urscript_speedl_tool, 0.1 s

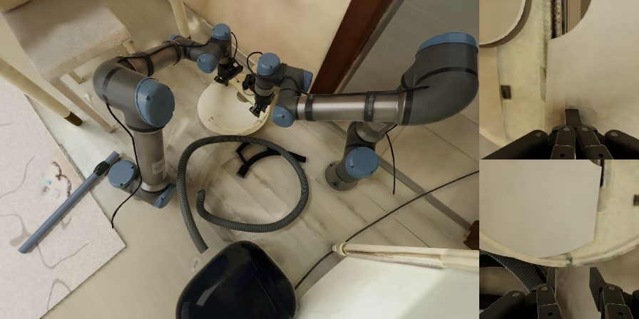R 85 889 554, -2 100 0, 73 2 68, 34. L -85 945 767, -2 100 0, -73 -1 -69, 0. Camera 1038, -1 94 34, 100 1 0

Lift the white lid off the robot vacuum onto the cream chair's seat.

speedl(in_tool([0.000, 0.000, 0.000, 0.00, 0.00, 0.00]), a=5) # right
rq_move(156) # right
speedl(in_tool([-0.001, 0.035, -0.002, 0.00, 0.00, 0.00]), a=5) # left
rq_move(255) # left
